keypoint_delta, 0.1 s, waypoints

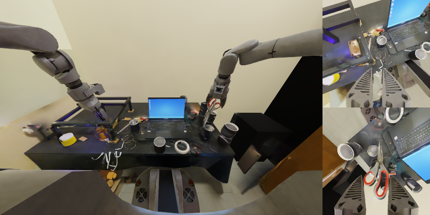R 396 338 614, 19 93 31, -84 -1 55, 96. L -349 352 455, 9 97 24, 93 0 -38, 33. Base. Camera 613, 0 51 86, 100 1 0

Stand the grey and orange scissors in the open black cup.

R502499503497496516511500496 L499500500504501497496502500 B500500500
